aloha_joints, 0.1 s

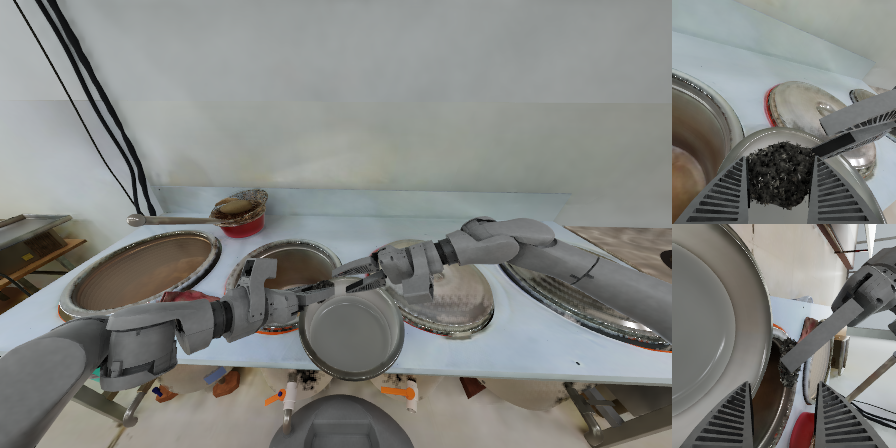R joints -30 -70 -27 -119 -22 50 30, 390 4 200, 10 86 -49, -4 50 87, 66. L joints 84 34 -26 -157 -93 61 21, 379 69 177, 62 -61 -50, -43 -79 43, 66. Base. Camera 48 24 605, 84 0 -55, 1 -100 0
[1.466, 0.588, -0.449, -2.737, -1.615, 1.073, 0.371, 0.55, -0.526, -1.222, -0.469, -2.079, -0.391, 0.873, 0.522, 0.55, 0.000, 0.000, 0.000]

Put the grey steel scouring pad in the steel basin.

[1.466, 0.588, -0.449, -2.737, -1.615, 1.073, 0.372, 0.22, -0.516, -1.191, -0.492, -2.081, -0.405, 0.854, 0.543, 0.55, 0.000, 0.000, 0.000]
